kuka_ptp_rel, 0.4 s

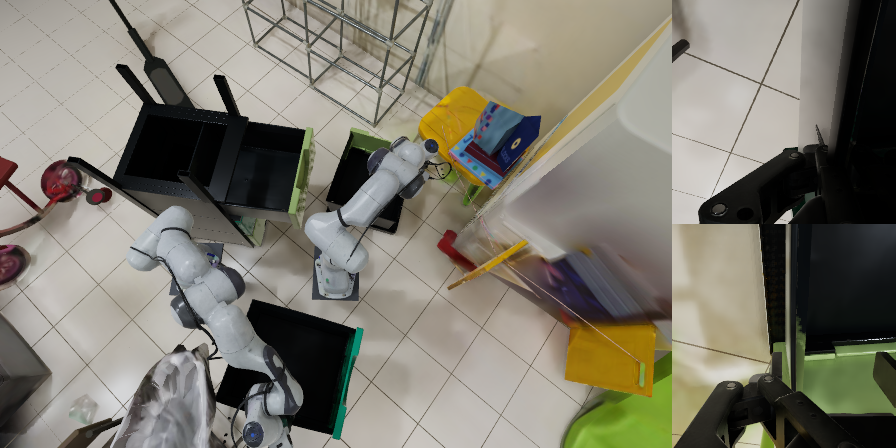R joints -41 69 7 -83 14 160 -36, 586 -693 310, 23 5 -97, 28 95 12, 68. L joints -124 59 -27 -80 49 139 -70, -614 -153 473, -8 -23 -97, 97 -24 -3, 5. Camera -313 -311 1944, 32 1 -95, 3 -100 0

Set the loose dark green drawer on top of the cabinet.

R: PTP_REL {A1 0.02, A2 -0.04, A3 0.01, A4 -0.08, A5 -0.03, A6 0.05, A7 0.06}
L: PTP_REL {A1 -0.15, A2 0.71, A3 0.23, A4 0.36, A5 0.28, A6 0.33, A7 -0.19}
L: GRIP(0.5)
